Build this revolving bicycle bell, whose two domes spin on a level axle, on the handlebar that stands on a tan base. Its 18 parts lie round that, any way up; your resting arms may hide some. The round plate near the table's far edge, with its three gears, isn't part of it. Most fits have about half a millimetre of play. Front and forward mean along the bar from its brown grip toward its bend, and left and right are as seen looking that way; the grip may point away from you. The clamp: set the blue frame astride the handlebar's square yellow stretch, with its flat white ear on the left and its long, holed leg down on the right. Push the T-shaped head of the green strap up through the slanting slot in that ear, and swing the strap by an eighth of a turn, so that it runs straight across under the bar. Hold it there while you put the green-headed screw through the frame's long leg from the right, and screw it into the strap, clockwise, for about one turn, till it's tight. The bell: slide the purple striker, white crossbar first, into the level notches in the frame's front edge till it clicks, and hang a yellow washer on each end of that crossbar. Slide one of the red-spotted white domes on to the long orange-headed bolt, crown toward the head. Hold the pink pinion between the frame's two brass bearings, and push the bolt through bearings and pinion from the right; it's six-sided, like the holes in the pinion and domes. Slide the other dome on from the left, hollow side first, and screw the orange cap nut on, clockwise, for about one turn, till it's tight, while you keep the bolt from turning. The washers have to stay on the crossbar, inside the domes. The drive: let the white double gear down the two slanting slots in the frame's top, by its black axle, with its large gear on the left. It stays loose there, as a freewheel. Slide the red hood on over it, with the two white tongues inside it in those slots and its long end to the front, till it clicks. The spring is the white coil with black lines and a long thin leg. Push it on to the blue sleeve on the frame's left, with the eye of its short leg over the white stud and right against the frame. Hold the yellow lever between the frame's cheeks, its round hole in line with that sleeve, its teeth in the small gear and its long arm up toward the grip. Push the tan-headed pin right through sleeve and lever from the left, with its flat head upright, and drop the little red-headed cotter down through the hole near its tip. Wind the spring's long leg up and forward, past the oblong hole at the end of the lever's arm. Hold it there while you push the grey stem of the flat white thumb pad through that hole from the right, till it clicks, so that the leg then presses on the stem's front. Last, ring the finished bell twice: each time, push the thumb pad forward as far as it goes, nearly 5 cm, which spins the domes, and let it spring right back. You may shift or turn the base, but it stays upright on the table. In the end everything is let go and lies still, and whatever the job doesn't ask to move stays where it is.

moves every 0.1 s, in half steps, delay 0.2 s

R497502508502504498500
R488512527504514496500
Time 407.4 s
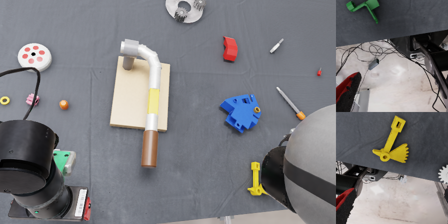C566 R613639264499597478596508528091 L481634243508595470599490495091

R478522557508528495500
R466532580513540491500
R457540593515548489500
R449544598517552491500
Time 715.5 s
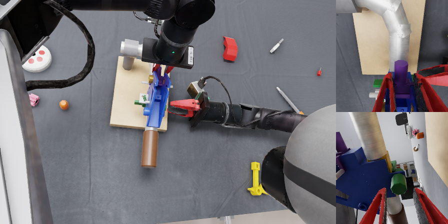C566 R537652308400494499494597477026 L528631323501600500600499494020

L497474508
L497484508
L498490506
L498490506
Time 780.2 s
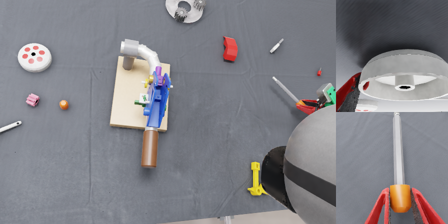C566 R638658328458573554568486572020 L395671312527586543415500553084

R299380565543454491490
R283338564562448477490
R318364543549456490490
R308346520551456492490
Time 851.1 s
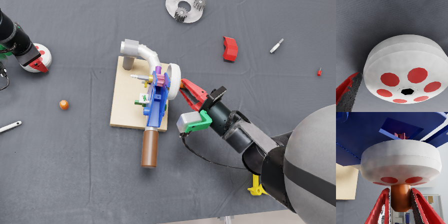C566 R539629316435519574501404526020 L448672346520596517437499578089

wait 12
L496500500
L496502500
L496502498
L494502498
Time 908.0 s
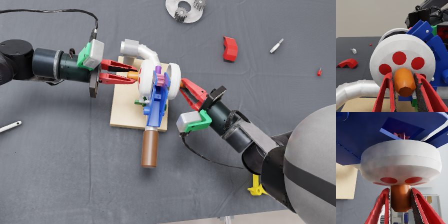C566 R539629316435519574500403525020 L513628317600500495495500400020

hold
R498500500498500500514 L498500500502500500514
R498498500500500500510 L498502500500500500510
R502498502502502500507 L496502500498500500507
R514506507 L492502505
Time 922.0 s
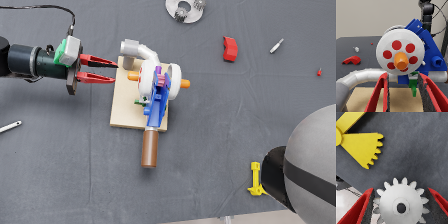C566 R623664261480598497575517563052 L502628317600500495495501400030

R296426547464534555490
R296404541460530551490
R307386532455526545490
R320374521451522540490
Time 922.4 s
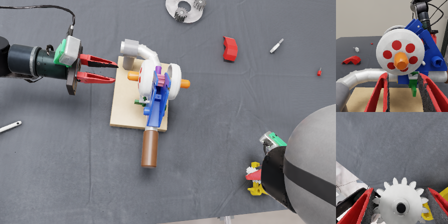C566 R586651268444581483576558529052 L502628317600500495495501400030

R339372512451516532490
R361376506452512525490
R382386499456508521490
R406402495465504515490
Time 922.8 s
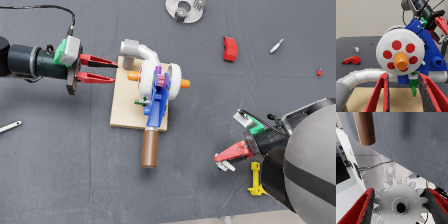C566 R556628270424557468563577489052 L502628317600500495495501400030

R430426493473502508490
R454454495486500505490
R476480498496498504490
R490492501
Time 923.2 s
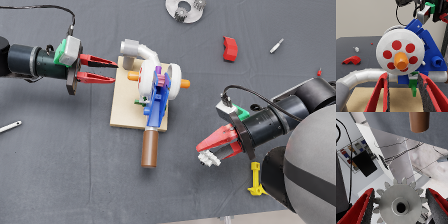C566 R542613269420545461557577472052 L502628317600500495495501400030

R494496502
R494496502
R494498500
R494498500
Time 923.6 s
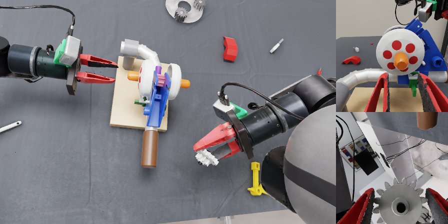C566 R542612269420545460557577472052 L502628317600500495495501400030

R494498500
R496500502
hold
hold
hold
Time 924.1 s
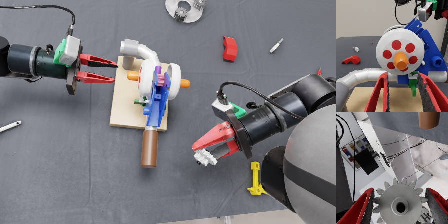C566 R541612270420544460557577472052 L502628317600500495495501400030

hold
L502488498
L502476498
L500468500
L500468502
L502478500
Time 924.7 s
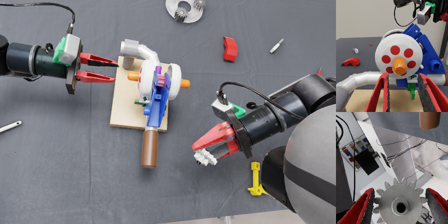C566 R541612270420544460557577472052 L502624317600500494494501400030

L502478500
L500474500
L500468502
L498474502
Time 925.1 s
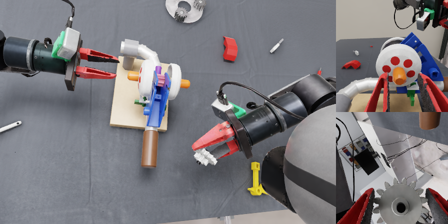C566 R541612270420544460557577472052 L502620316600500494494501400030

L500486502
L500496500
L502498500
hold
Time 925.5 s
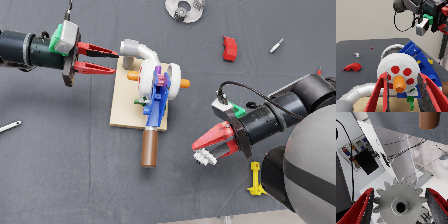C566 R541612270420544460557577472052 L502617317600500494494502400030

L508494497502502502500
L525484484514510505500
L549472466531524508500
L570462449549536512500
L581456434563544515500
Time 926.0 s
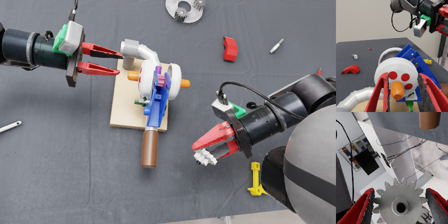C566 R541612270420544460557577472052 L506614313599504488487510401030

L588452420575552516500
L581454414585558514500
L573460413593562513500
L560466416596562509500
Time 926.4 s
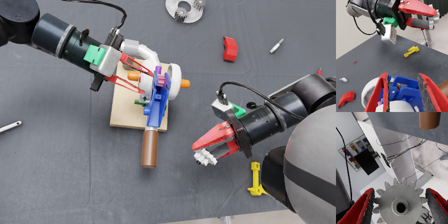C566 R541612270420544460557577472052 L521606298589528463454552428030

L550472419596562507500
L537478429592562505500
L529482438586560502500
L524486452576552502500
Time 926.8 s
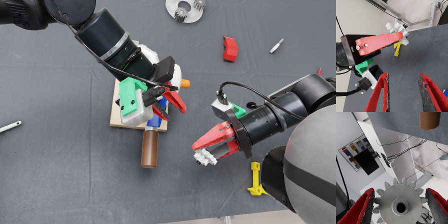C566 R541612270420544460557577472052 L531601283568560458433574499030

L517490459562544501500
L512492471546536499500
L507496482528522500500
L507498492512510499500
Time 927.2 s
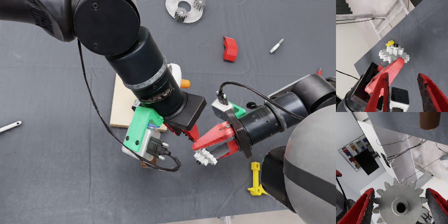C566 R541612270420544460557577472052 L534599275556577469441563550030

L504500498504504500500
hold
hold
hold
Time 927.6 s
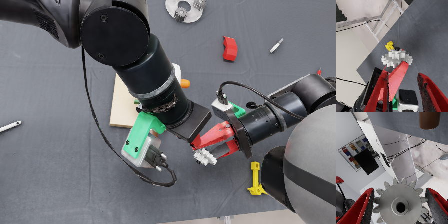C566 R541612270420544460557577472052 L534598274555578471443561555030

hold
hold
hold
hold
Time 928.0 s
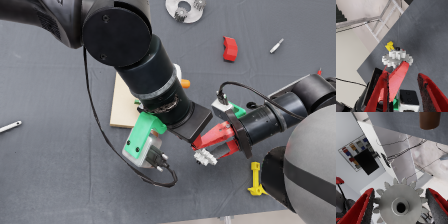C566 R541612270420544460557577472052 L535599274555579471443560556030

L500502498500500500540
L502504498500498500540
L508512495500498500526
L515516491498500498507
L519522485
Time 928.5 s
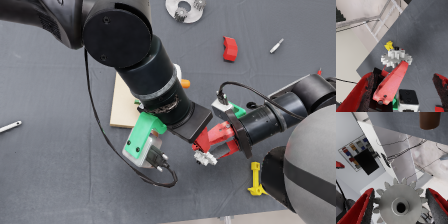C566 R541612270420544460557577472052 L535599274555579473442559556068

L519524487
L513516489
L513512489
L513514491
